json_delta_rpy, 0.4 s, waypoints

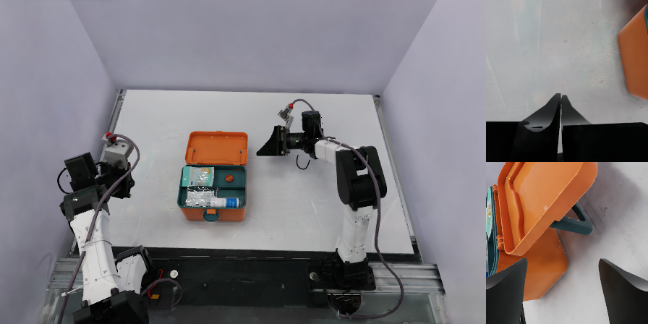R 407 -65 95, 17 94 -29, 51 -34 -79, 69. L 229 338 196, 74 -16 -65, -22 -98 0, 0. Camera -165 0 978, 51 1 -86, 2 -100 0

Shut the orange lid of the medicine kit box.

{"right": {"position": {"x": 33.4, "y": 6.1, "z": 0.6}, "rotation": {"roll": 9.5, "pitch": 6.8, "yaw": -1.3}, "grip": 0.81}, "left": {"position": {"x": 0.0, "y": -0.3, "z": 0.2}}}
